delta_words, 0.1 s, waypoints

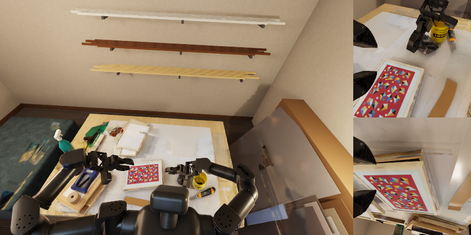R -28 1141 528, -80 58 16, -60 -80 -7, 43. L -269 927 466, 61 75 27, -69 66 -30, 40. Camera 1241, 3 71 70, 100 -4 0

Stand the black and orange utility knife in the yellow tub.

R right 56 up 59 near 25 tipnear 10 cw 9 tipright 5 open 1 L right 0 tipaway 0 open 1
